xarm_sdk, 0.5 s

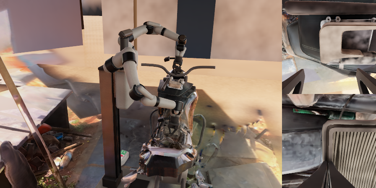R 408 -122 826, -13 -10 -99, -14 99 -8, 2. L 355 292 1157, -13 14 -98, -5 99 15, 71. Base. Camera 661 -1640 1674, -28 90 -34, 95 30 0
right.set_servo_cartesian([408.1, -122.4, 825.9, -175.3, -7.9, -172.5])
right.set_gripper_position(16)
left.set_servo_cartesian([354.6, 291.6, 1156.6, 171.2, -7.0, -175.9])
left.set_gripper_position(666)
base.move(0.0, 0.0, 0.0)

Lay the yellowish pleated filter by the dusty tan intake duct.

right.set_servo_cartesian([409.6, -214.1, 897.8, -172.5, -6.7, -172.3])
right.set_gripper_position(0)
left.set_gripper_position(678)
